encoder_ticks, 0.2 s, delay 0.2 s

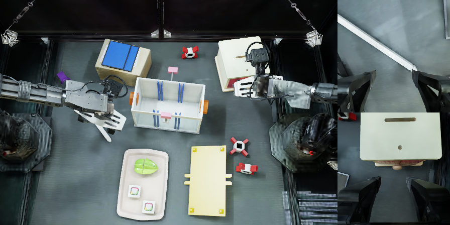R joints -25 -28 58 -32 47 78, 171 -292 107, 48 8 -87, 14 -99 -1, 46. L joints 4 2 31 9 69 -71, 45 202 80, 13 21 -97, -32 -92 -24, 63. Camera -308 -24 1066, 37 0 -93, 0 -100 0
1764,1733,2705,1679,2587,2937,46,2096,2068,2401,2147,2830,1244,63

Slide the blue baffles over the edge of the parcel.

1729,1769,2716,1682,2541,2926,45,2326,2122,2206,2158,2925,1448,63
